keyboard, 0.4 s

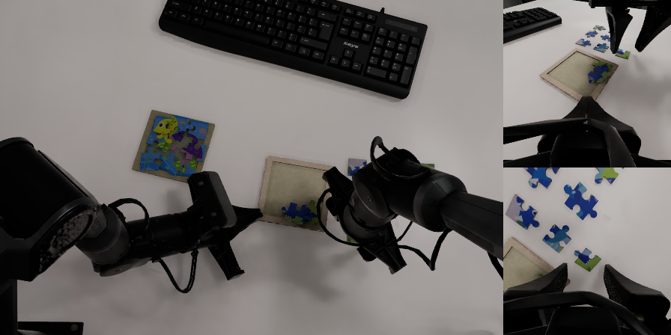R 146 822 186, -1 100 0, 54 1 -84, 51. L -6 837 212, 78 53 33, 39 0 -92, 0. Camera 852, -1 94 33, 100 1 0

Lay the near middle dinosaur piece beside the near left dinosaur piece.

R> a49 r11 w19 k4 e5 x1
